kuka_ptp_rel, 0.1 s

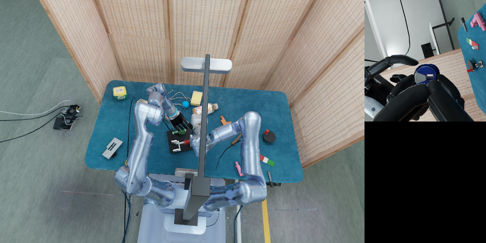R joints 105 -75 51 -113 -118 -101 115, 337 -3 297, -14 50 -85, 99 -1 -17, 42, tips -33 96 116, -52 128 136, -52 87 95, -55 85 65, -70 83 53. L joints -118 -72 50 -60 -42 -69 -28, 343 0 290, -27 -96 -2, 29 -6 -96, 35, tips 22 99 118, 45 124 139, 38 76 82, 48 74 63, 62 70 51. Camera -155 32 1297, 47 2 -88, 8 -100 2

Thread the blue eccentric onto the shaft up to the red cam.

R: PTP_REL {A1 0.15, A2 -0.30, A3 -0.15, A4 0.15, A5 -0.13, A6 -0.02, A7 0.18}
R: GRIP(48.4)
L: GRIP(0.0)
